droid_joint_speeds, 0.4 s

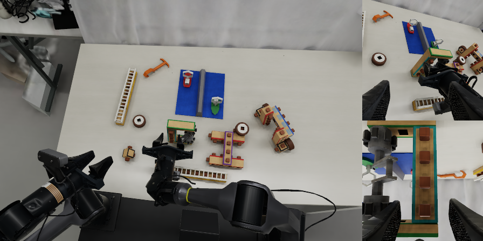R joints 83 123 -78 -70 66 -57, 243 88 130, 87 0 -50, -1 100 -3, 51. L joints -44 6 -35 13 64 -41, 108 259 295, 76 -44 -48, -24 -88 42, 62. Camera -38 35 950, 39 3 -92, 11 -99 2

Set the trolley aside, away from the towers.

[-0.07, 0.05, -0.02, -0.05, -0.06, 0.01, 0.48, 0.00, 0.00, 0.00, 0.00, 0.00, 0.00, 0.37]
